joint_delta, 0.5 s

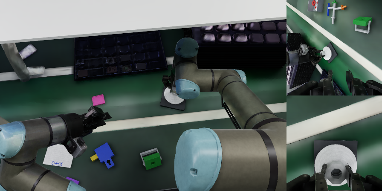R joints 83 -74 112 -129 -90 12, 534 -195 77, 0 0 -100, 32 95 0, 37. L joints 59 -124 141 -150 -110 -68, 348 103 296, 36 -61 -71, -35 61 -71, 29. Camera 72 2 1024, 43 -5 -90, -11 -99 0

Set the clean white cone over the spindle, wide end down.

R500509505488499500490 L500500500500500500499
